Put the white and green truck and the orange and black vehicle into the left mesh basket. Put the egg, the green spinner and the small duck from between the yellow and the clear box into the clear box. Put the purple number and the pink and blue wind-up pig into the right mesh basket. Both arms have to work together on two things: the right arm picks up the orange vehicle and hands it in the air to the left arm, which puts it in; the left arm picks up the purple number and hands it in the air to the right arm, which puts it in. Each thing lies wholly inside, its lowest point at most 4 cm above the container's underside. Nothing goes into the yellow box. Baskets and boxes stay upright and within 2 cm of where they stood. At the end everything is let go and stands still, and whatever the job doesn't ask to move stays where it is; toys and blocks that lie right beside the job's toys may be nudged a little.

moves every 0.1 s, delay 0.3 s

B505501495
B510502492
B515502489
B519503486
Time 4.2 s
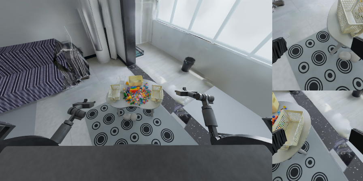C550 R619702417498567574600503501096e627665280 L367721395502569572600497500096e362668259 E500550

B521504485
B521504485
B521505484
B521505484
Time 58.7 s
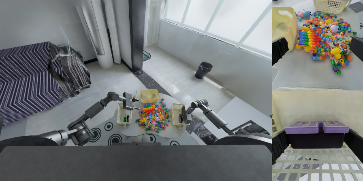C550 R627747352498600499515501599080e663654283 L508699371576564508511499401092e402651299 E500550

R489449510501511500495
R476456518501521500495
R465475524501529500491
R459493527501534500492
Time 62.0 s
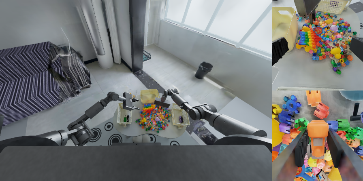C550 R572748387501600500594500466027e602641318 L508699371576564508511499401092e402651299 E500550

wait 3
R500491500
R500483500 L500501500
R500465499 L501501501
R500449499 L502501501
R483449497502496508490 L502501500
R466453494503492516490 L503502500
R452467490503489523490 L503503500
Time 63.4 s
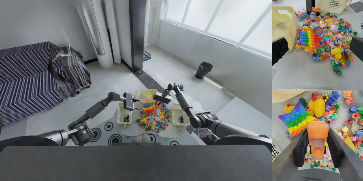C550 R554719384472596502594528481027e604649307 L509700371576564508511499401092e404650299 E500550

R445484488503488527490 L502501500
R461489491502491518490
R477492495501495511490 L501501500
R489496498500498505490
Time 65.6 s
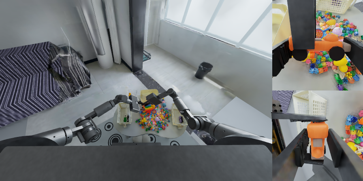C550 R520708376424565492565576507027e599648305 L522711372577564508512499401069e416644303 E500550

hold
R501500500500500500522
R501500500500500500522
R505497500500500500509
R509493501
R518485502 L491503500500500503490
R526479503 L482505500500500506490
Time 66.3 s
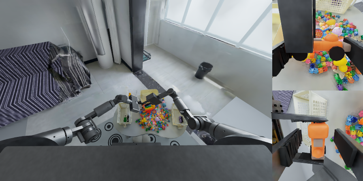C550 R520708376424565492564576508048e599649305 L522711372577564508512499401069e415644303 E500550

R538484507501502495500 L463510499499500513490
R546489511502504489500 L447514498499501519490e474507506
R547503514502506481505 L439516499499502522490e474504508
R547515516503507476505 L435516499499501523490
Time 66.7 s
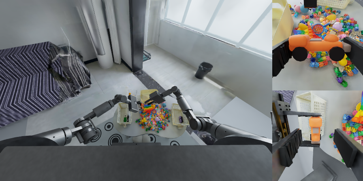C550 R529701377425566492565575507048e603650304 L516712372571570508512499401069e412645303 E500550

R546517516504507475506 L436515499499501522490
R546518516504507475500 L436516499499501523490
R546517516504507475505 L437518500499501523490
R546516516503508474500 L439520499499501522490
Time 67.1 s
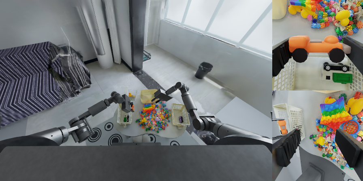C550 R552705384452588503588548502056e609651306 L486720370541591504510500400069e403647306 E500550

R545518516503507475505 L461538500499501514490
R544519517504507476500 L483554501499500507490
R537528515503506482500 L495547500499500504490
R528536512501504487500 L501535500
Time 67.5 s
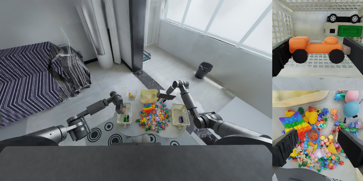C550 R570712390485598510599516495061e610650308 L464729370515599502508501400069e401646308 E500550

R517538508500502493500 L503523500
R506536506 L502515500
R504526503 L501507500500500500514
R502515501 L501501500500500500512
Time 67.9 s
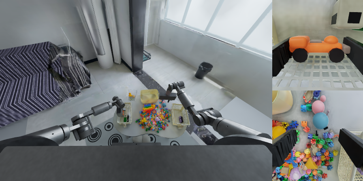C550 R584725396510599514599492487064e610647312 L462747370510600501508500400069e408643308 E500550

R501507501
hold
hold
hold
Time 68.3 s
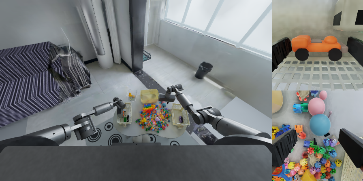C550 R585735398511598514599491487064e609646314 L462750370510600501508500400081e412641309 E500550

R503509502500498499500 L499493500
R507519504500496498500 L499487500
R506524504 L496473499
R505527504 L495459499
R503520503 L494452500
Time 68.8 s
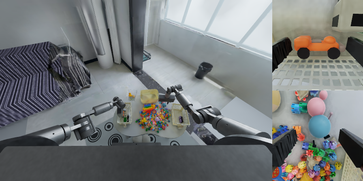C550 R586738398511598514599490489064e609645315 L462748370510600501508500400081e409642309 E500550

R502513502 L494447500
R501507501500500500468 L494450500
R500501500500500500468 L495454501
R500500500500500500483 L497468501
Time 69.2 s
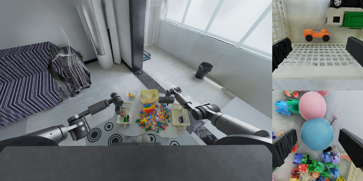C550 R588748400512598514599490491064e607641319 L460729369510600501508500400081e400645309 E500550

R500500500500500500483 L499481501
R500500500500500500483 L499492500
L500498500
hold
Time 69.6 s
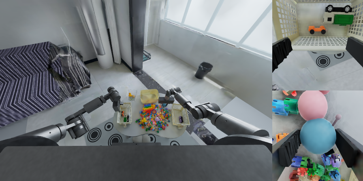C550 R588749400512598514599490491049e607640320 L459713369510600501508500400081e396645310 E500550

hold
R499492499
R498484498
R497469495
R495454493
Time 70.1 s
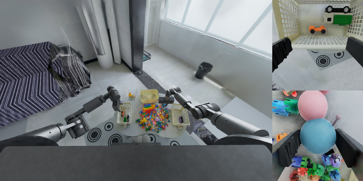C550 R588747400512598514599490491049e608642319 L458711369510600501508500400081e396645310 E500550

R495446492
R495443491
R513456481498503504490
R530469472495507507490
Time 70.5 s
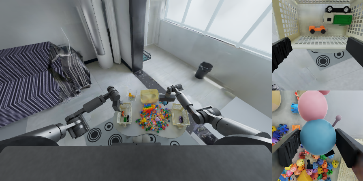C550 R586732397512598514599489491049e610646313 L458711369510600501508500400081e396645310 E500550

R544486468493509507490
R549498467493509508490
R552502466493510509490
R552502466492510509490
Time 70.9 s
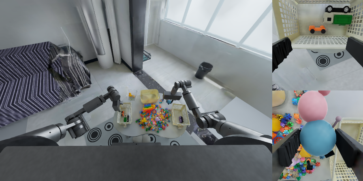C550 R594715388506600508599496485049e617651307 L458711369510600501508500400081e396645310 E500550

R540521472493508507490
R528540478495506505490
R511550485498503502490
R498555492
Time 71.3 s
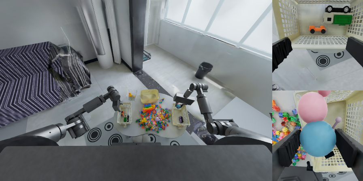C550 R614716374493600497596506471049e632655299 L458711369510600501508500400081e396645311 E500550

R494544495
R496531497
R497521498
R498514498
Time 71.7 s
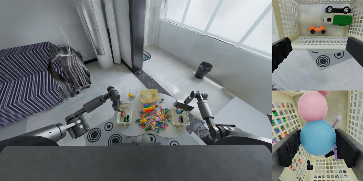C550 R618737369490599495594508467049e634657293 L458711369510600501508500400081e396645310 E500550

R499507499499500500514
R500501500499500500512
hold
hold
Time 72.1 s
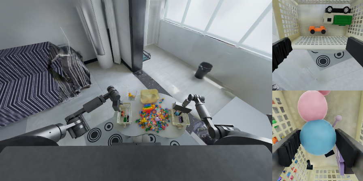C550 R617745368490599494594508467053e633657293 L458711369510600501508500400081e396645310 E500550

hold
hold
R501491501
R502482501
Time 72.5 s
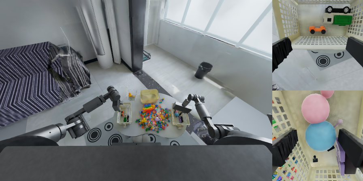C550 R617746368490599494594508467062e633657294 L458711369510600501508500400081e396645310 E500550

R504464503
R506448504
R507443505
R507443505
R505459504
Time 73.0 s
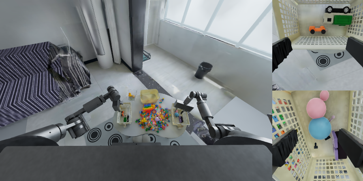C550 R618733368490599493594507467062e634657294 L458711369510600501508500400081e396645310 E500550

R503474503
R502488501
R501497501
hold
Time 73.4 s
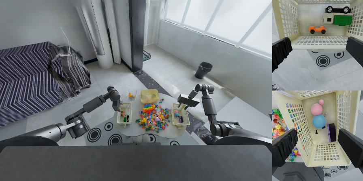C550 R620713370490599494594507467062e636655297 L458711369510600501508500400081e396645310 E500550

hold
hold
hold
hold
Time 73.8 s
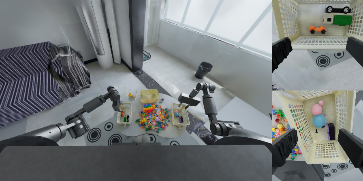C550 R621711370490599494594507467062e637655298 L458711369510600501508500400081e396645310 E500550

hold
hold
hold
hold
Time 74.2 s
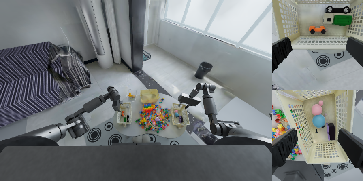C550 R621711370490599494594508467062e637655298 L458711369510600501508500400081e396645310 E500550

hold
hold
hold
hold
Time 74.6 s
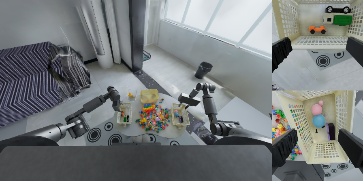C550 R621711370490599494594508467062e637655298 L458711369510600501508500400081e396645310 E500550

done
